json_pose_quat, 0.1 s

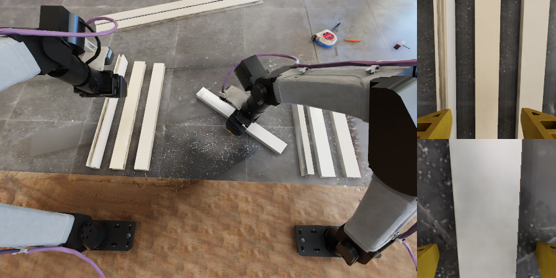R 355 -85 14, 13 20 -97, 78 -62 -2, 76. L 381 301 132, 33 -1 -94, 0 -100 1, 53. Camera 67 6 578, 36 2 -93, 2 -100 -2
{"right": {"position": [0.355, -0.085, 0.014], "rotation": [0.063, -0.894, -0.432, -0.104], "gripper": 0.076}, "left": {"position": [0.381, 0.301, 0.132], "rotation": [0.003, 0.986, 0.000, 0.167], "gripper": 0.053}}

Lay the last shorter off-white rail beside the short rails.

{"right": {"gripper": 0.070}, "left": {"gripper": 0.052}}
